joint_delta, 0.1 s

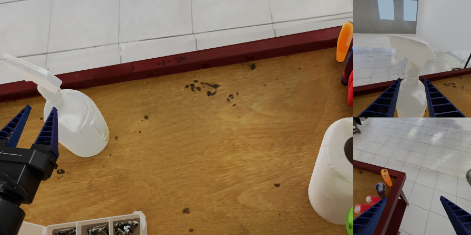R joints -10 -7 -6 -137 -14 88 -93, 432 -220 145, 78 12 -62, 15 -99 -1, 103. L joints 1 53 13 -77 -36 -44 1, 478 415 192, 88 -46 -7, -46 -88 8, 46. Camera 67 190 796, 48 3 -88, -25 -95 -17

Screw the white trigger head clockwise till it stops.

L565601488433506542367500
